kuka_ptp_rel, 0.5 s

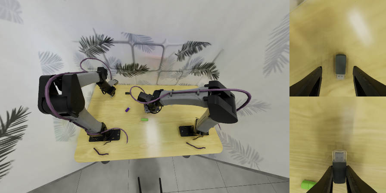R joints 63 107 67 -45 4 56, 166 -8 34, 11 4 -99, 14 -99 -3, 18. L joints 2 102 61 -40 3 33, 338 312 39, 16 -4 -99, -52 -85 -5, 45. Camera -46 61 645, 48 -5 -88, -5 -100 3

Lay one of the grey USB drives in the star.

R: PTP_REL {A1 0.07, A2 -0.06, A3 -0.37, A4 0.30, A5 0.02, A6 0.13}
R: GRIP(11.6)
L: PTP_REL {A1 0.01, A2 -0.15, A3 -0.12, A4 0.07, A5 -0.05, A6 0.03}
L: GRIP(44.9)
